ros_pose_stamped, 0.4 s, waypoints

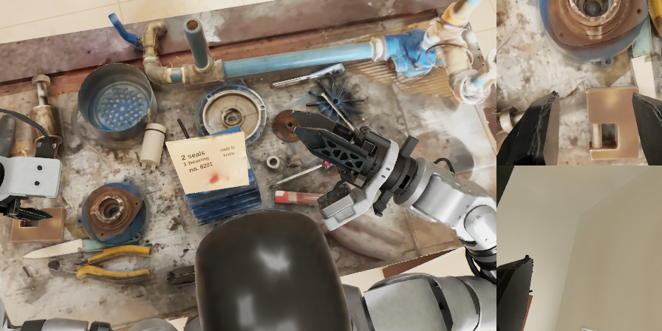R 215 -72 273, 57 79 23, -56 17 81, 79. L 255 274 90, -6 -36 -93, -97 23 -3, 44. Camera 8 33 768, 33 -7 -94, -21 -98 0
right_pose: {position: {x: 0.2154, y: -0.0717, z: 0.2734}, orientation: {x: 0.013, y: 0.620, z: 0.642, w: 0.450}}
right_gripper: {position: 0.0794}
left_pose: {position: {x: 0.2555, y: 0.2744, z: 0.0899}, orientation: {x: 0.607, y: -0.773, z: 0.126, w: 0.134}}
left_gripper: {position: 0.0445}

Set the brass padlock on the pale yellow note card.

right_pose: {position: {x: 0.2148, y: -0.0725, z: 0.2736}, orientation: {x: 0.016, y: 0.621, z: 0.643, w: 0.448}}
right_gripper: {position: 0.0798}
left_pose: {position: {x: 0.2407, y: 0.3198, z: 0.0616}, orientation: {x: 0.632, y: -0.764, z: 0.077, w: 0.104}}
left_gripper: {position: 0.0638}
